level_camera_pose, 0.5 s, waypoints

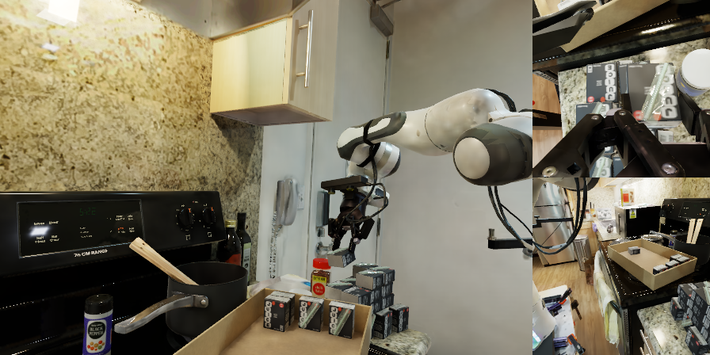R 220 183 880, -30 83 -48, -67 18 72, 48. Camera 325, 0 0 100, 100 -5 0
R555546470470583452433518572048

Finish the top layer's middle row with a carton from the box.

R556545470471580448433521571036
